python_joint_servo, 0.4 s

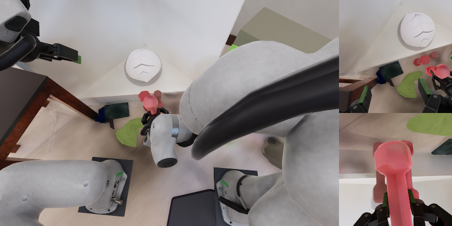R joints 37 19 24 -144 -128 131 -27, 338 121 156, 78 30 -55, -39 92 -6, 37. L joints 5 -64 6 -160 1 125 11, 345 357 490, 48 -1 -88, -2 -100 0, 87. Camera 60 8 825, 36 4 -93, 8 -100 -1
right.servo_j([0.649, 0.337, 0.412, -2.505, -2.231, 2.292, -0.463])
right.gripper.move(0.037)
left.servo_j([0.085, -1.113, 0.097, -2.796, 0.010, 2.184, 0.188])
left.gripper.move(0.087)

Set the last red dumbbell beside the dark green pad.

right.servo_j([0.745, 0.549, 0.442, -2.240, -2.095, 2.228, -0.598])
right.gripper.move(0.000)
